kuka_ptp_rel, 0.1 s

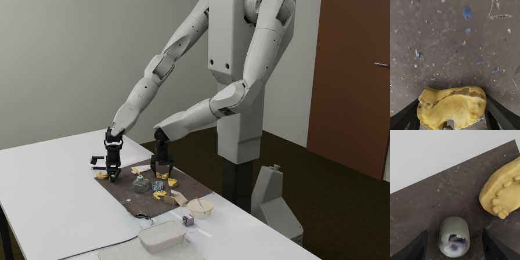R joints -42 -12 71 29 -110 -33 -38, 634 -160 19, 8 -3 -100, -37 -93 0, 57. L joints 35 13 -87 -62 -32 26 56, 423 -58 17, 1 0 -100, -86 52 0, 63. Torso joints -40. Base. Head 0 57. Camera 1299 1518 901, -53 -78 -34, -83 56 0

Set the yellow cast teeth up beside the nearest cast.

R: GRIP(55.2)
L: GRIP(52.1)
